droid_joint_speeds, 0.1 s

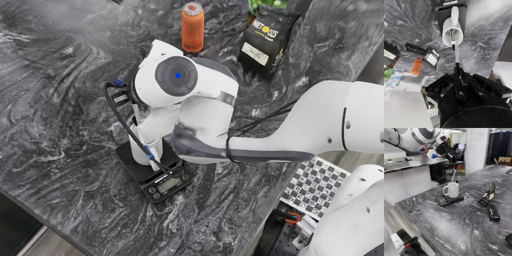R joints -6 -25 13 -133 -24 138 51, 546 20 259, 54 -30 -79, 51 86 3, 12. Camera 60 600 1186, 28 -50 -82, -87 -50 0

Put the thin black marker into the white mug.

[-0.06, 0.04, 0.10, -0.01, -0.17, 0.10, 0.14, 1.00]
